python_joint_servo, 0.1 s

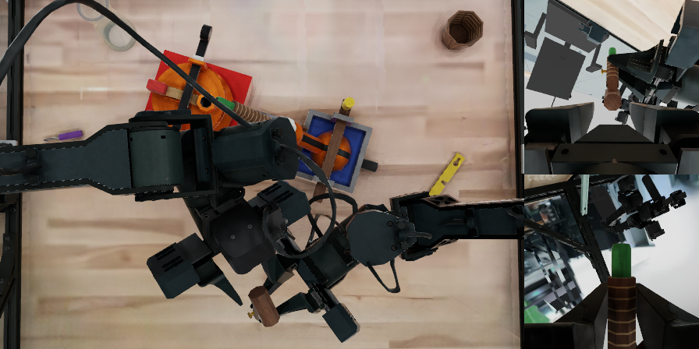R joints 10 107 45 57 -29 -161, -155 9 193, -61 79 -6, -76 -55 34, 18. L joints 6 111 101 -55 57 40, -110 21 262, -81 -33 -47, 49 -83 -26, 43. Camera -4 4 865, 4 1 -100, -1 -100 -1
right.servo_j([0.173, 1.863, 0.794, 0.993, -0.502, -2.817])
right.gripper.move(0.018)
left.servo_j([0.104, 1.936, 1.770, -0.951, 0.994, 0.705])
left.gripper.move(0.043)

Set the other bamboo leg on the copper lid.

right.gripper.move(0.000)
left.servo_j([0.072, 1.947, 1.747, -0.879, 0.979, 0.651])
left.gripper.move(0.042)
